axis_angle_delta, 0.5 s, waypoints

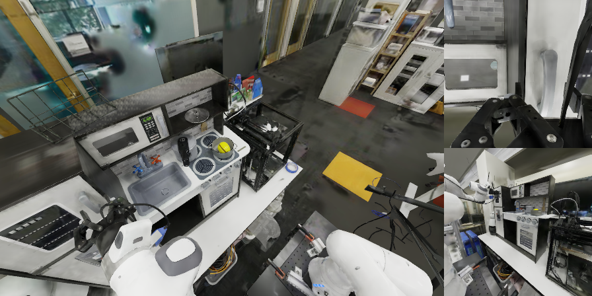R 605 555 527, 99 15 -8, -15 99 0, 58. Camera 222 411 987, 52 -43 -74, -64 -77 -1

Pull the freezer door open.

position: 0.5 0.6 -0.3; rotation: 0.18 0.47 0.87 0.8; gripper: 5.8
